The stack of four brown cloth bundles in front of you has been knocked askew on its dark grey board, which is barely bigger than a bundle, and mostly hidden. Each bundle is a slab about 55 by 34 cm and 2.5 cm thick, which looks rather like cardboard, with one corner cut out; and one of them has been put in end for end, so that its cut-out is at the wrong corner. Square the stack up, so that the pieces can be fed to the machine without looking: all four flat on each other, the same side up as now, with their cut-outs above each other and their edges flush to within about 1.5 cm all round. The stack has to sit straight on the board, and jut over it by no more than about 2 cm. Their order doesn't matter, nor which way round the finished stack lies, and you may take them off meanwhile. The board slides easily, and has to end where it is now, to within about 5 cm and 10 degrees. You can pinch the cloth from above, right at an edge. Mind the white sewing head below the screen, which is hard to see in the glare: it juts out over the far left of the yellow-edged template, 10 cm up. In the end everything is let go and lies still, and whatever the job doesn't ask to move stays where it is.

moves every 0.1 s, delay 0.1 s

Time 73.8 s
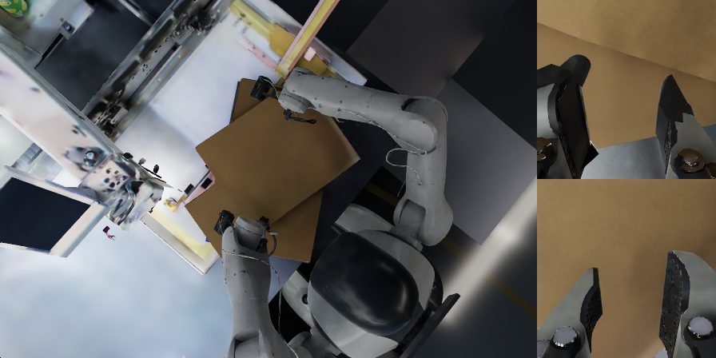C587 R514855323498600506545496589032e583764293 L487856230517598503544490589032e488742166

R518500487499505498500 L487502517502504502500
R526500483499508497500 L481502523503507503500
R531500479498508497500 L478501528504508503500
R519500487498505499500e518499501 L487502516502505502500
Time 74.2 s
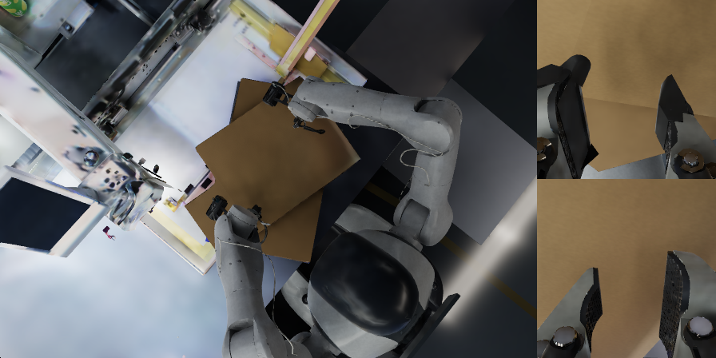C587 R522855317501600505552495586032e589761292 L481856237515599506551487585032e485745170

R518500487499505499500e518500501 L486502517501505502500e490511509
R525500482498508498500 L481502523502507503500e488514512
R530500478498508497500 L479501529504507503500
R519500487499505498500 L488502517502505501500
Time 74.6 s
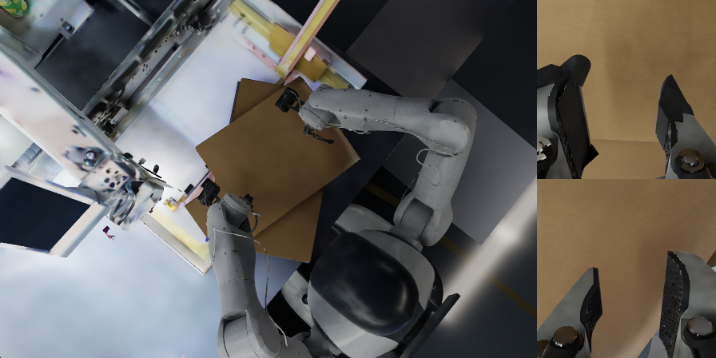C587 R531855310505600502560495580032e597760292 L474855246511599508559487579032e482750175

R518500486499505498500 L487502517502505502500
R525500483499508497500 L481502523502507503500
R530500479498509497500 L478501527502507504500
R518500487499505499500 L486502516502504502500e493513509
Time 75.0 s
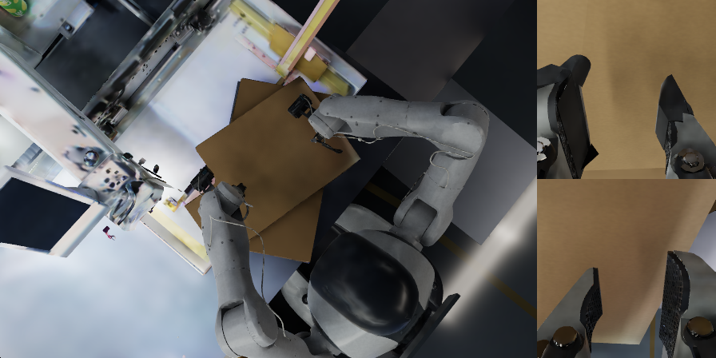C587 R541855303509600500567494574032e604759290 L467855255509599511567486573032e481754180

R518500487499505499500 L486502517502505502500e491514508
R525500482499508497500 L482502524502507503500
R527501480499508497500 L481502527503507504500
R518500487500505498500 L487503516501505502500
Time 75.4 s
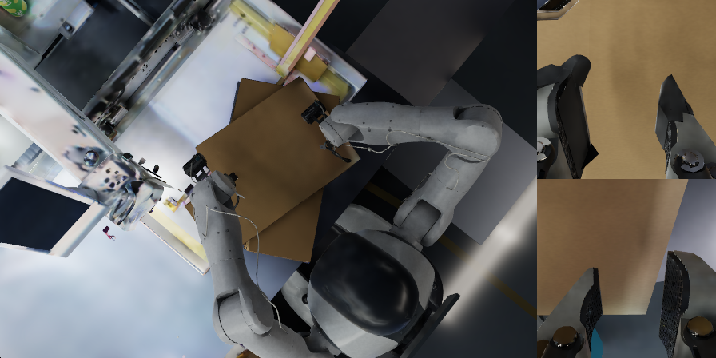C587 R550855296512599498574493567032e612759288 L460855264505599514574487566032e479760185

R515500489499504499500 L488502512501504502500
R515501490499504499500e507491488 L488502514501504502500
R514502490500504498500e503488486 L490502513501503502500
R513500494501503498500 L492503510501503502500
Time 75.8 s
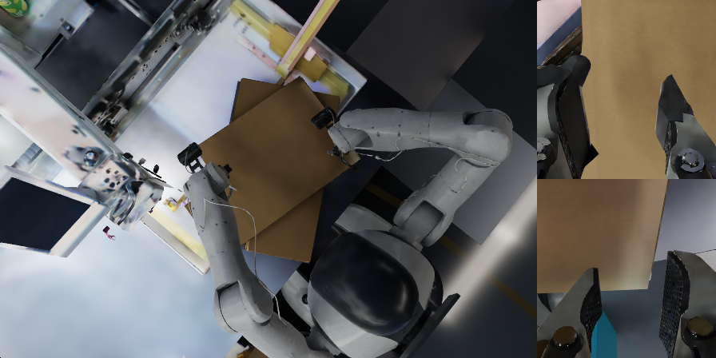C587 R556855290514599496578492562032e616757284 L455855271503599516578488561032e478765190

R510500494500503499500 L493502508e495511504
R508501495500503499500e498490489 L494502506500502501500e495510504
R507501496e495487486 L497502506
R508500499501502498500 L497502505500502500500
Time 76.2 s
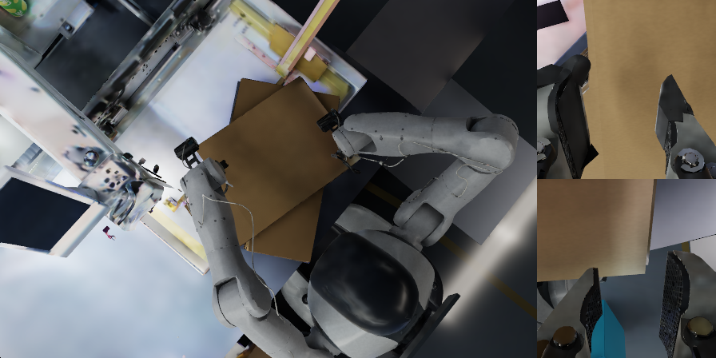C587 R560856288515599495580491559032e617754281 L452855274502599516580489559032e477769192

R507500498 L497502505
R506501497500502499500 L496502505500502501500
R505501497e494489488 L497502504
R503501499e493489489 L499503501
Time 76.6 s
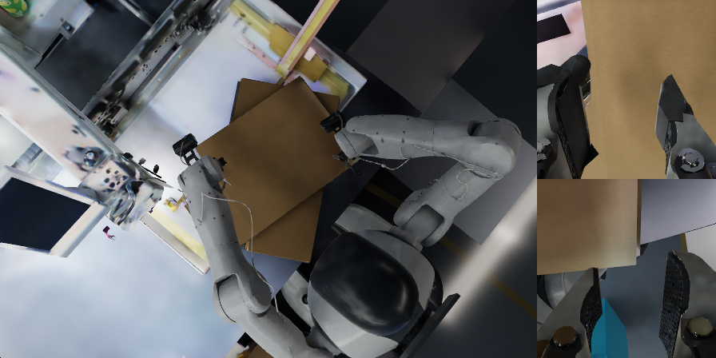C587 R561856286516599494581490558032e617752279 L451855276502599517582489557032e478771193

R504500503 L500503500
L500502500
hold
L500502499
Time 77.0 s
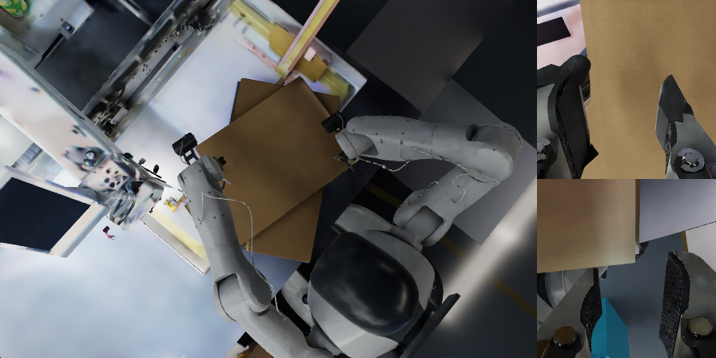C587 R562856286516599495581490557032e615750276 L451855276502599517582489557032e478771193

hold
hold
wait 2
R500509500 L500510500
R500519500 L500519500
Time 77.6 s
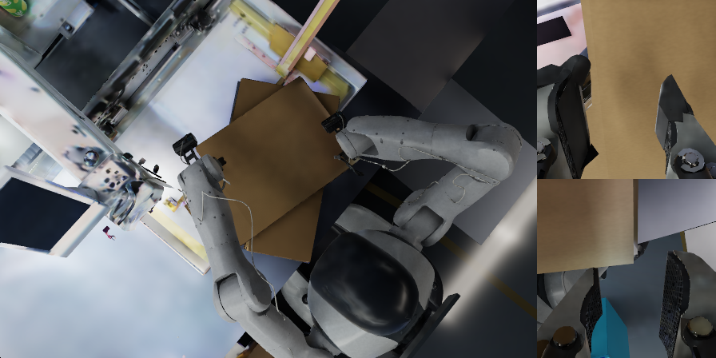C587 R562856287516599495581490557032e615750276 L451856276501599517582489557032e477772194

R502518497 L501518498
R502512497e488497501 L500511499
R501508499e487494497 L500507500
R503507500 L500507500
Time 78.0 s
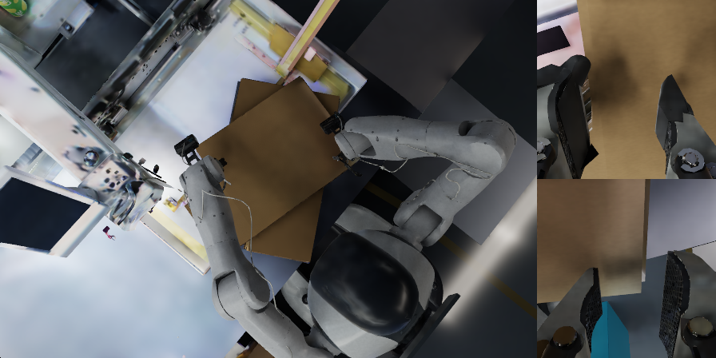C587 R562862287515599495581490557032e612751279 L451862276502599517582489556032e477774194

R502505500500500499468 L500504500500499500468
R502503500500500499468 L500502500500499500468
R503503500500500499481 L500502499500500500481
R500502498499500500492 L503501500500500499489
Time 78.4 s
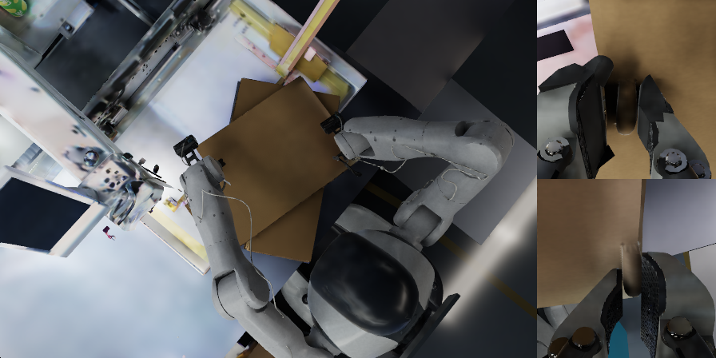C587 R562863287516599495581489557009e611750278 L450863275501599517582490557012e477774194

R500501498499500500492 L503501500500500499489
R500501498499500500492 L503501500500500500489
R500489498 L502489500
R499477498 L502476500e498493494
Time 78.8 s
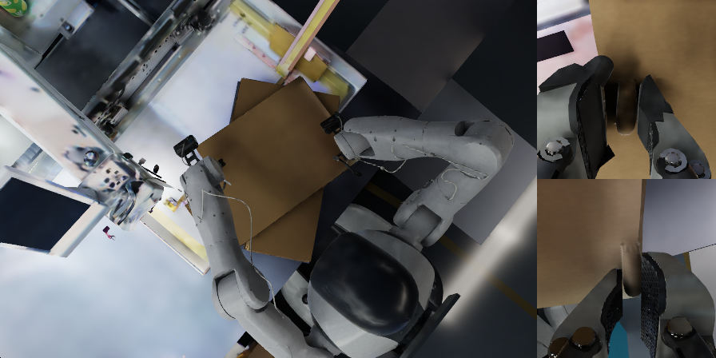C587 R562862286517598494581490557009e611749276 L451862275501599516582490557012e477773194

R497464500 L501463502e498489492
R495458501e509485470 L501457503
R495473503e505490480 L499470503
R498490504 L495486503
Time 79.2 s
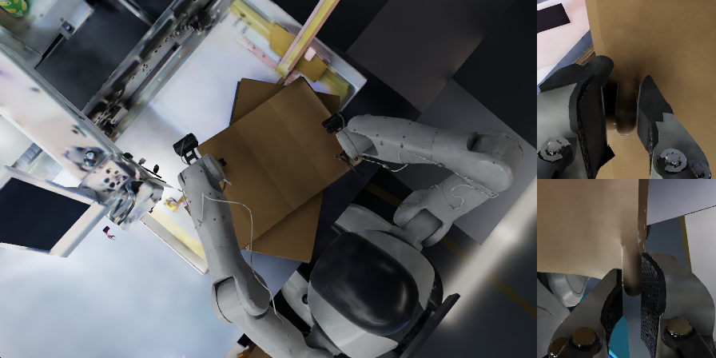C587 R562850286516598494581490558009e614746270 L452849275501599516582490556011e477770192

R499497501 L496496501
R499498501 L496496501
R500498501 L496496501
R499498501 L497496501
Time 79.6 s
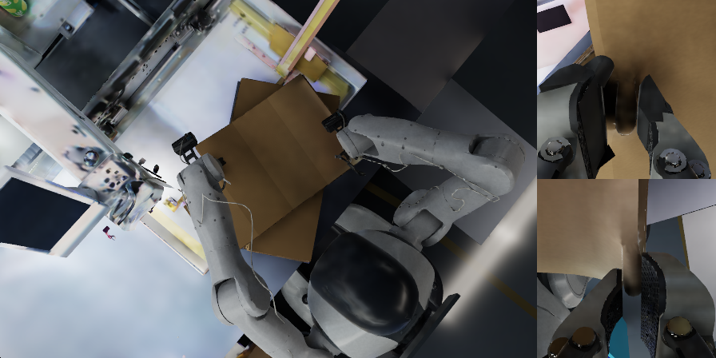C587 R562849286516598494581490558009e614745269 L452849275502599516582490556011e477770192

L497497501
L497497500
L498498500
L498499500
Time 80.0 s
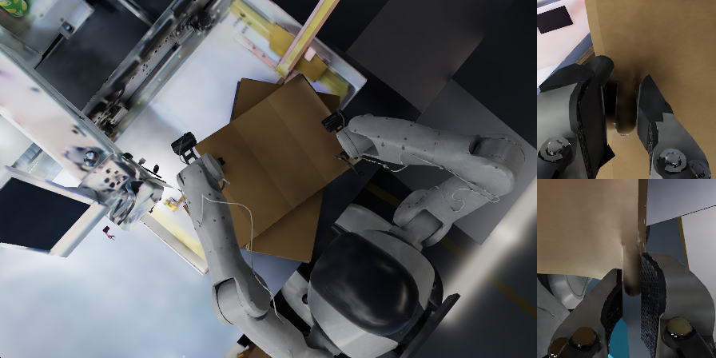C587 R561849286516599495581490557009e614745269 L451849275501599516582490557011e477769192

hold
hold
hold
R500500515500494500492 L503500492500494500490
R500499530500487500492 L507500483500487500490
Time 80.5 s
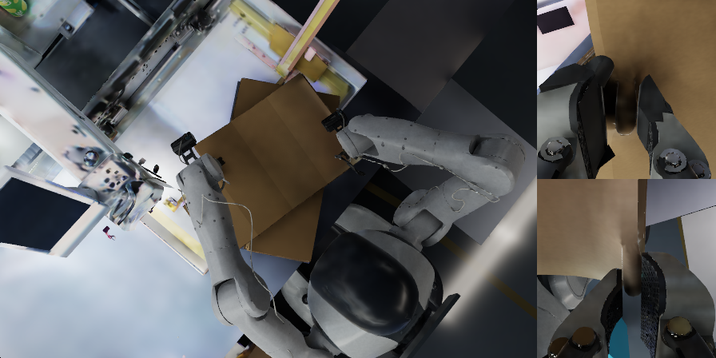C587 R561848289516599496579490561009e614746269 L451849274500599516579490560012e477768190

R500501527499490499492 L508498484500489499490
R498502526499490499492 L509497484500490500490
R496501532499487500492 L512498481501487500490
R497502525499490500492 L511498484501490500490
